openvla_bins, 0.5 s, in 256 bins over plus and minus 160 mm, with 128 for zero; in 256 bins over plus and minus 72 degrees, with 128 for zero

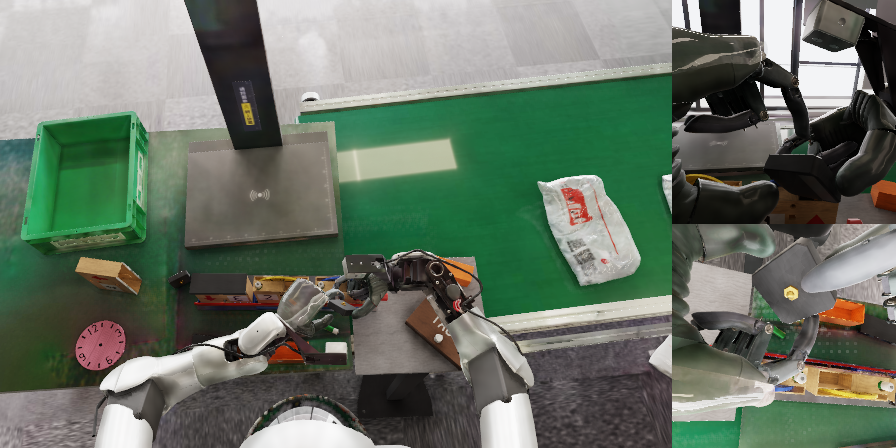R 24 184 1096, -47 88 -10, -76 -35 56, 52, tips 22 105 123, 23 168 124, 2 108 56, -15 114 66, -36 110 60. L -4 186 1073, 56 11 82, -49 84 22, 37, tips 21 -111 124, 23 -158 127, 2 -109 60, -15 -115 69, -37 -114 64. Camera 1300, -1 -43 -90

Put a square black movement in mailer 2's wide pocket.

128 128 128 128 128 128 17 128 128 128 128 128 128 128 128 128 128 128 128 128 128 128 133 128 134 128 128 128 114 128 128 128 128 128 128 128 128 128 128 128 128 128 128 128
